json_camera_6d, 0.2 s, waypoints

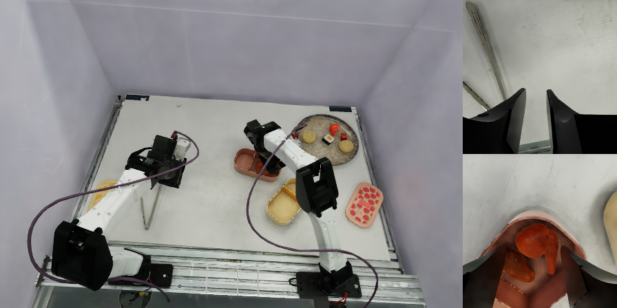R 163 42 1058, 47 28 84, 39 78 -48, 64. L -196 90 922, 13 7 99, 95 27 -15, 25. Camera 950, 3 -54 -84
{"right": {"position": [0.163, 0.042, 1.058], "rotation": [0.791, -0.556, -0.256, 0.395, 0.783, -0.480], "gripper": 0.064}, "left": {"position": [-0.196, 0.090, 0.922], "rotation": [0.278, -0.960, 0.031, 0.952, 0.271, -0.145], "gripper": 0.025}}

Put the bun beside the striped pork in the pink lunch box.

{"right": {"position": [0.176, 0.013, 1.014], "rotation": [0.773, -0.585, -0.246, 0.431, 0.769, -0.473], "gripper": 0.064}, "left": {"position": [-0.196, 0.089, 0.921], "rotation": [0.278, -0.960, 0.030, 0.952, 0.271, -0.145], "gripper": 0.026}}
